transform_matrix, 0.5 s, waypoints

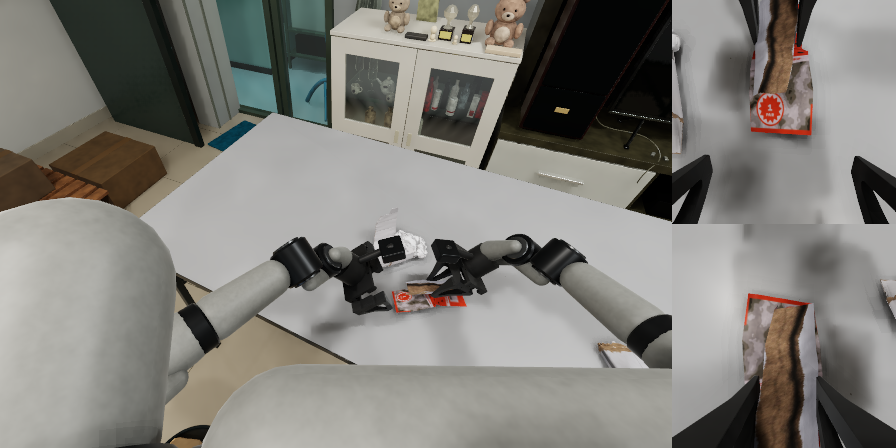R 450 -150 49, -7 66 -75, 99 11 0, 34. L 431 -34 74, 8 -66 -75, -99 -12 1, 89. Base. Camera 59 56 667, 68 1 -73, 1 -100 0
right matrix: -0.081 0.994 -0.072 0.450 0.744 0.108 0.659 -0.150 0.663 0.000 -0.748 0.049; gripper: 0.034
left matrix: 0.095 -0.993 0.076 0.431 -0.739 -0.121 -0.663 -0.034 0.667 0.007 -0.745 0.074; gripper: 0.089
base: 0.000 0.000 0.000

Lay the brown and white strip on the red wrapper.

right matrix: -0.079 0.994 -0.073 0.452 0.744 0.107 0.659 -0.149 0.663 -0.003 -0.748 0.034; gripper: 0.024
left matrix: 0.093 -0.993 0.076 0.431 -0.739 -0.120 -0.663 -0.034 0.668 0.005 -0.744 0.073
